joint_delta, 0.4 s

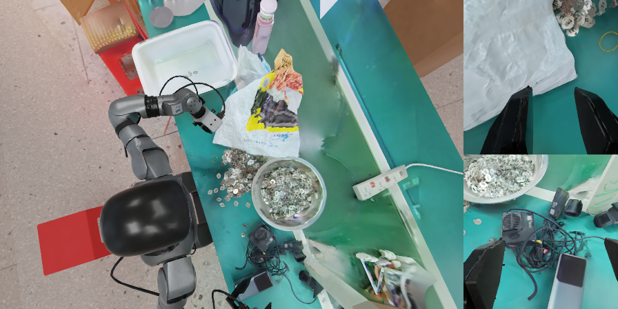R joints 22 -39 -71 -49 27 73 73, 166 -277 213, 74 32 -59, 40 -92 -1, 80. L joints 39 73 37 -28 -24 30 -56, 177 260 98, 31 -37 -87, -84 -55 -7, 31. Camera 173 9 875, 5 17 -98, 96 -29 0

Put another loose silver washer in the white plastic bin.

L463432243316505551678499
